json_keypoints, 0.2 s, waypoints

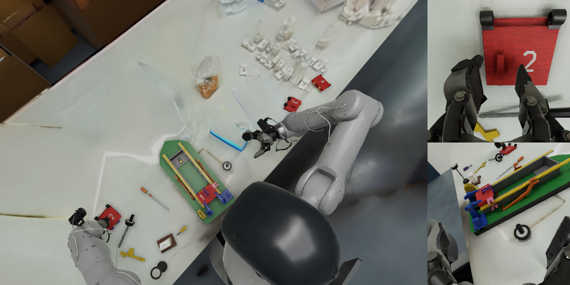R 291 -267 198, 39 91 -12, 82 -40 -40, 119. L 558 427 45, 24 2 -97, 7 -100 -1, 35. Camera 209 44 1186, 20 -22 -95, -74 -68 0
{"right": {"points": [244.4, -376.9, 212.7, 233.6, -239.3, 226.0, 348.2, -295.1, 170.6]}, "left": {"points": [528.8, 423.9, 161.1, 559.7, 399.5, 44.5, 555.7, 454.0, 44.8]}}

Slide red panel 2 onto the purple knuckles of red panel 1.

{"right": {"points": [244.5, -377.0, 212.6, 233.0, -239.1, 226.3, 348.8, -295.4, 170.4]}, "left": {"points": [532.6, 423.2, 145.9, 563.7, 399.5, 29.3, 559.7, 453.0, 29.7]}}
